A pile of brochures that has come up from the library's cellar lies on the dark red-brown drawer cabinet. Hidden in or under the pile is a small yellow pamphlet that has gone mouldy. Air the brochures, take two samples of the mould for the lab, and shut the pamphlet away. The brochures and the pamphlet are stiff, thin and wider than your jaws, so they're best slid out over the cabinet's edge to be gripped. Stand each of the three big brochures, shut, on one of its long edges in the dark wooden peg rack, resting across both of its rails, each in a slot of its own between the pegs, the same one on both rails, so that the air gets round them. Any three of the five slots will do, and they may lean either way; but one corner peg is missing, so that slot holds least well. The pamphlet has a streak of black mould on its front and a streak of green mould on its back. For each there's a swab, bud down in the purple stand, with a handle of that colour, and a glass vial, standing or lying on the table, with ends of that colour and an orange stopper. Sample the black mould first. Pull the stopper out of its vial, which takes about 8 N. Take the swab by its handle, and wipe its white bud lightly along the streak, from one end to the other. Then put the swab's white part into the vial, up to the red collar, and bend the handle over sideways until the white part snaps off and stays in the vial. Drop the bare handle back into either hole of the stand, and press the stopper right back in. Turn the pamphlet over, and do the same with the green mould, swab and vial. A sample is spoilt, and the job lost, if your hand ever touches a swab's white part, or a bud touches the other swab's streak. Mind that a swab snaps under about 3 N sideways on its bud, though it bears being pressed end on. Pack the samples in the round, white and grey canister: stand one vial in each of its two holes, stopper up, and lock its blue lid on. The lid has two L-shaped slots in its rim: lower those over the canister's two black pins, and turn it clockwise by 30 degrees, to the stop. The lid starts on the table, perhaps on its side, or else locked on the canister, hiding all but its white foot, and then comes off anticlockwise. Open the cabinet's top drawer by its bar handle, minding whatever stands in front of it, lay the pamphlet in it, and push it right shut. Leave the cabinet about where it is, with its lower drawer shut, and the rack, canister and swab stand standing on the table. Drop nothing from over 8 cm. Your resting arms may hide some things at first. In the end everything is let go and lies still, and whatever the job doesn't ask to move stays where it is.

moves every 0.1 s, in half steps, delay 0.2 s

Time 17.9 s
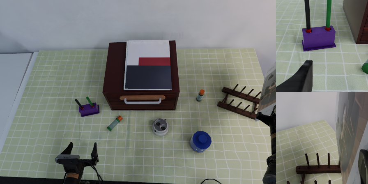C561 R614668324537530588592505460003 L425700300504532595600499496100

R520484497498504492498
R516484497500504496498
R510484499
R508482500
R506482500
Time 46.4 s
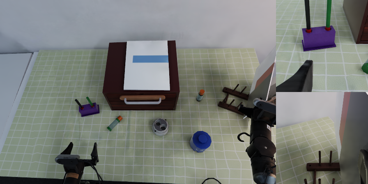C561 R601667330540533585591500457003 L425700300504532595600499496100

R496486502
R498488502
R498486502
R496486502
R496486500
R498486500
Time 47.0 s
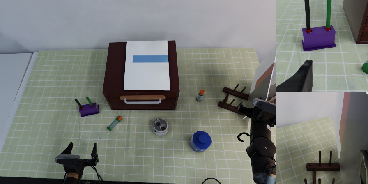C561 R601668330540533585591499458003 L425700300504532595600499496100

R498496500
R498504500
R500528500504500504498
R504552498500500506498
R506572498500500508498
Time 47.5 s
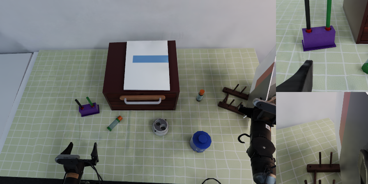C561 R601668331540532586591500458003 L425700300504532595600499496100

R510578495500500506498
R514566497504500508498
R516546499510502505498
R510516503514502503498
R512506503516500505498
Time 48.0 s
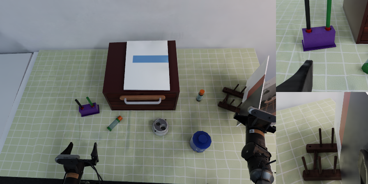C561 R602686329537540584591504459003 L425700300504532595600499496100

R516502501516500505498
R510500501516500505498
R506502502514498505498
R506504500512498507498
R506506500512498507498
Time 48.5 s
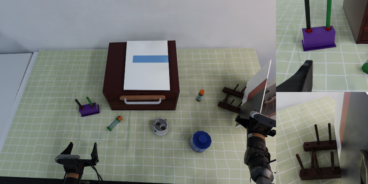C561 R605691328536538585590509457003 L425700300504532595600499496100

R502504500508498506498
R502504500508498506498
R504508498508498508498
R504508498509498510498
R504508498506498508498
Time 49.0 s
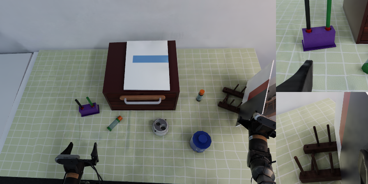C561 R607692328535535587590514458003 L425700300504532595600499496100

R502508496504500508498
R500508496
R498508498
R498506498
R498506498
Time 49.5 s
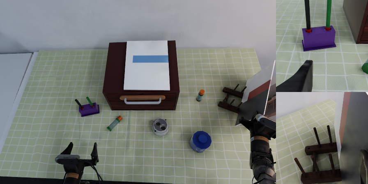C561 R608692327534534588589518459003 L425700300504532595600499496100

R498506496
R498506498
R498506498
R498506496
R498506498
R498506498
R498506498
R498506498
R498506498
R498506496
R498506498
R498506498
R498504498
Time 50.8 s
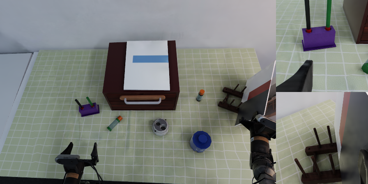C561 R608692327534534588589519459003 L425700300504532595600499496100

R496504498
R496504498
R496504498
R496504498
R496504498
R498504498
R498504498
R498504498
R498504498500498500520
R498504498500498500520
R498502500500500500512
R500498502
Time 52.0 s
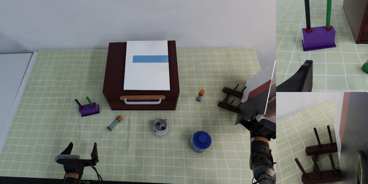C561 R608693327533534588589520459016 L425700300504532595600499496100

R500496500
R500496498
R493496484
R486496473
R472496458498498500500
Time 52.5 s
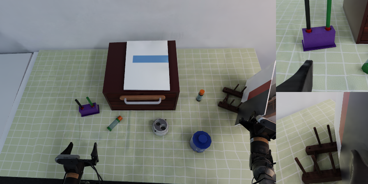C561 R608693327533534588589520459022 L425700300504532595600499496100

R463496448
R444490465498494506540
R429486486499490512540
R448488499499492510540
R451486511497492514540
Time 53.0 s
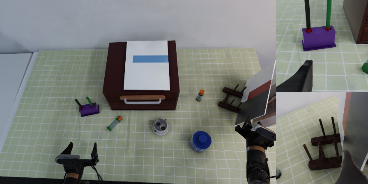C561 R600692319530534589590522461047 L425700300504532595600499496100

R441478523497490520530
R438472530497490522512
R434470532495490526500
R428472532492490531500
R435474528491492527500
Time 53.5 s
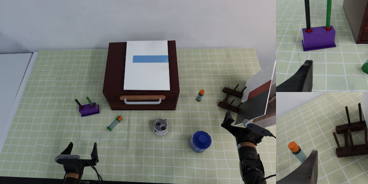C561 R587690322518541589589532467099 L425700300504532595600499496100

R436476530490494529500
R432478534486496531500
R445480527487496525500
R443482527483498527500
R435484528479498527500
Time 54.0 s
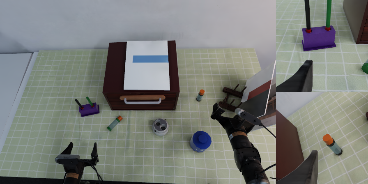C561 R573685329504549587583548470099 L425700300504532595600499496100

R443482525483498523500
R439486525481500525500
R432488530477498525500
R439488525481498523500
R435492526479500523500
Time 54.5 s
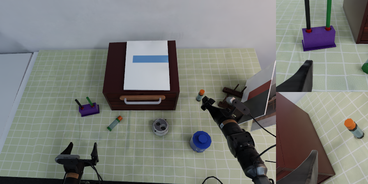C561 R561683334493559580574557464099 L425700300504532595600499496100

R427496528477502523500
R431496528477502521500
R430496530477504519500
R426496530477504519500
R424498530477506519500
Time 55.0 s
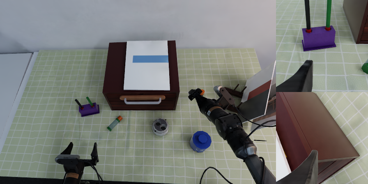C561 R547682340484569571564562454099 L425700300504532595600499496100

R424498530477508519500
R422498530477510517500
R422496530477510517500
R447496519485508513500
R455496517486506509500
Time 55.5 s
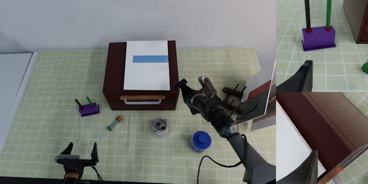C561 R531683348477577560552561441099 L425700300504532595600499496100

R455496517486506509500
R455496517488508509500
R461496512488506509500
R468496510490506507500
R474494507492504504500
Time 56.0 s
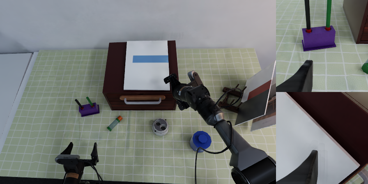C561 R521683352475580554545559433099 L425700300504532595600499496100

R478494505494504504500
R480494503
R482494505496502502500
R482494505496502502500
R484494505496502502500
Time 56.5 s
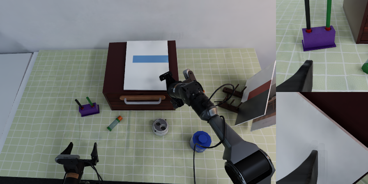C561 R516684354474582551540557429099 L425700300504532595600499496100

R488492501
R494492498
R496492498
R498494498
R498494498
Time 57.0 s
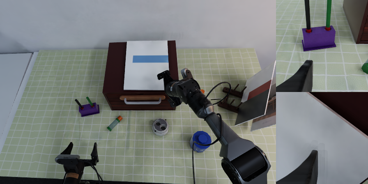C561 R514684355474582550539557427099 L425700300504532595600499496100

R498494498
R498494498
R498494498
R498494498
R498496498
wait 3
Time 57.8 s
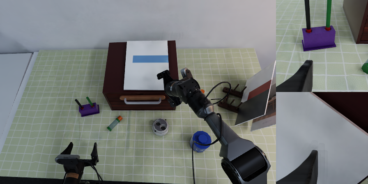C561 R514683355474583550539556427099 L425700300504532595600499496100

R500504500
R500508498
R500522496498500500500
R500536492496498498500
R503550488492498496500
R505560484490498495500
R509568479486498493500
R512582471479498489500
R514592467475498485500
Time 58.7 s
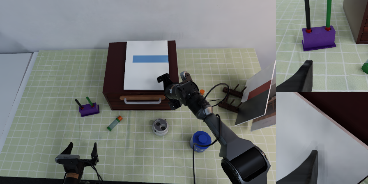C561 R514688354474584548539555426099 L425700300504532595600499496100

R518600463471498484500
R516600463471500486500
R516596465471498486500
R516596457471500486500
R515596449471498484500
R516600435469500484500
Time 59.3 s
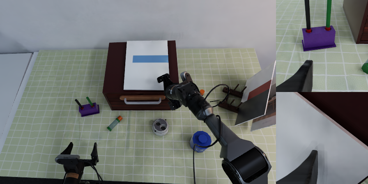C561 R514688354474583549539556427099 L425700300504532595600499496100

R518600419467498482500
R517602405465498482500
R518602391461496480500
R520602387459496478500
R523602401461496478500
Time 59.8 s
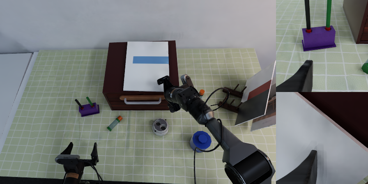C561 R514688351473581552537559428101 L425700300504532595600499496100

R524604398459498476500
R526606396459498476500
R527604402459498476500
R529606400459498474500
R529606404459498474500
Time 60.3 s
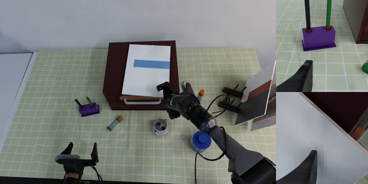C561 R513688344472581551537558428101 L425700300504532595600499496100

R531606404459498474500
R531606412459498474500
R532608420459498474500
R530592430463498476500
R529580436465496478500
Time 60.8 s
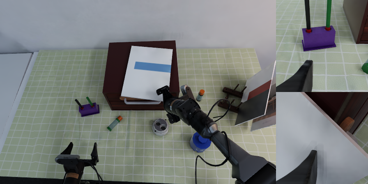C561 R512688340472581551537558427101 L425700300504532595600499496100

R521544451475496483500
R516508467485496487500
R511486479494498496500
R502460494506498506500
R496458502517496521500
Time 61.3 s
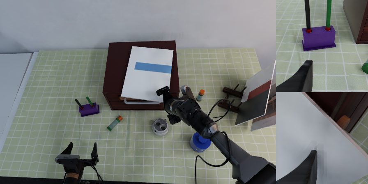C561 R513688338473583549539555426101 L425700300504532595600499496100

R490460507526496533500
R488476507530498536500
R490486505532502538500
R490490503536506536500
R492488504538508536500
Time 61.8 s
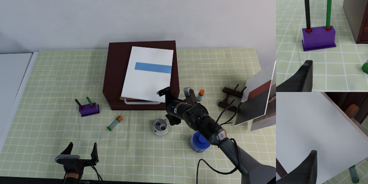C561 R511684337460573556530568433101 L425700300504532595600499496100

R492486504542512534500
R492484502542512532500
R492482500546516528500
R494482500545518526500
R498484502547522517500
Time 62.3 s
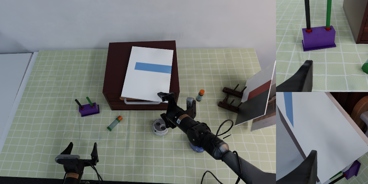C561 R509684337450547573508586450101 L425700300504532595600499496100

R500490502545526510500
R502494502544530500470
R506496502544532494470
R508496502539534490484
R510498499537534486500
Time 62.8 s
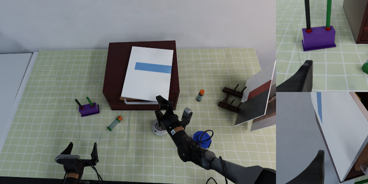C561 R505682336459517589493597478079 L425700300504532595600499496100

R510496499527528486466
R510490501522520491466
R508488502514512493481
R506492502510506495500
R506494502506504496500
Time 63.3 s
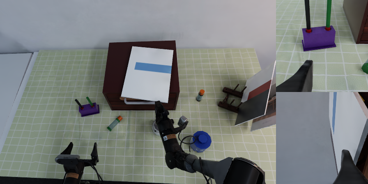C561 R505683336475502597497600498038 L425700300504532595600499496100

R504494502506502498500
R504494500
R504494500
R504494500
R504494500
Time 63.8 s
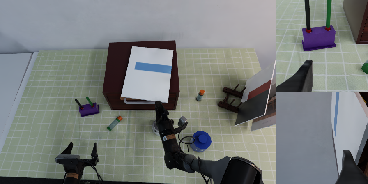C561 R506683336476500597498600499037 L425700300504532595600499496100

R504494500
R502496500
hold
hold
hold
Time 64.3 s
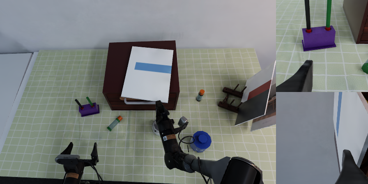C561 R506682336477499597498600501037 L425700300504532595600499496100

R500500508500502498500
R501500518
R496500532500502498500
R494500542
R490504539498500496500
R490504533
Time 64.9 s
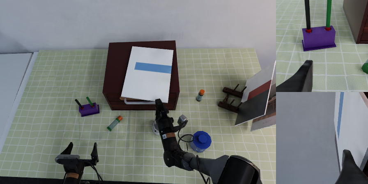C561 R506682339478498598499600502037 L425700300504532595600499496100

R493504520
R497504512
R498504506498498500464
R498502504498498500464
R498502504498498500480
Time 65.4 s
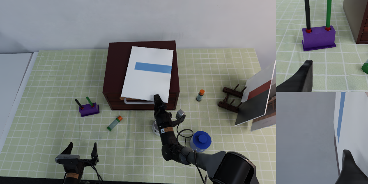C561 R504682344478498598500600502029 L425700300504532595600499496100

R498506504
R498504504
R498506504
R498504504
R498504504
R500488502
R500474502
R506448500498502498496
R510422499
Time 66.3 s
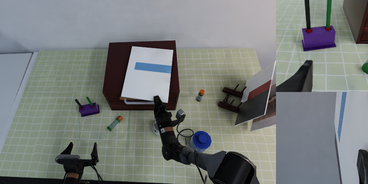C561 R504682344477499597500600502005 L425700300504532595600499496100

R532412496501510490496
R552406495503514484496
R572406494507518478496
R582408493507520474496
R570424496507518480496
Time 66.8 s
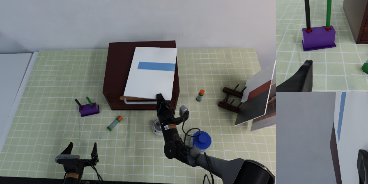C561 R508675343480507598512599495005 L425700300504532595600499496100

R574430496505518478496
R578432494503516476496
R572432492503514478496
R578432492503514476496
R580432492503514476496
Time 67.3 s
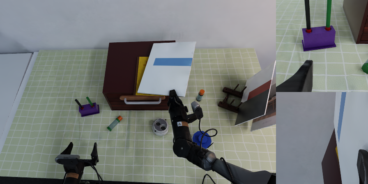C561 R522666342492512599531595491005 L425700300504532595600499496100

R578432492501512476496
R580430490501512476496
R580428490501512476496
R574428490501510478496
R578432490501508474496
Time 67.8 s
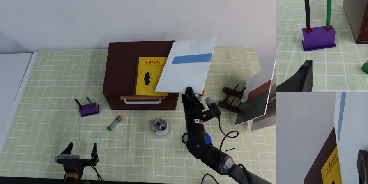C561 R537659340504517599548586484005 L425700300504532595600499496100

R581438487498508472496
R563446488501504478496
R559460489501502474496
R562474491498500468496
R567488488496500460496
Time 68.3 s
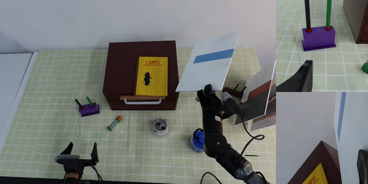C561 R553653339515521597563574475005 L425700300504532595600499496100

R569500488492500456496
R569504488490500457496
R567504488490500457496
R565504486490500459496
R565504488488500459496
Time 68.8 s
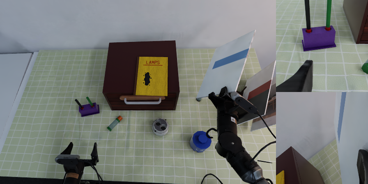C561 R569657337524525594580550466005 L425700300504532595600499496100

R561502489488500461496
R556498491488498465496
R542492492492498472496
R532488494495498478496
R524486495497496482496
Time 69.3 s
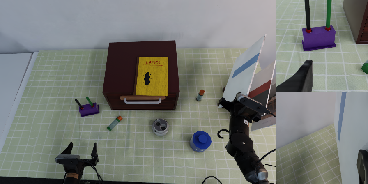C561 R583664335535530589589520458005 L425700300504532595600499496100

R522484497497496484496
R518484497499496488496
R512482499501496490496
R508482500502498494496
R506482502502496492496
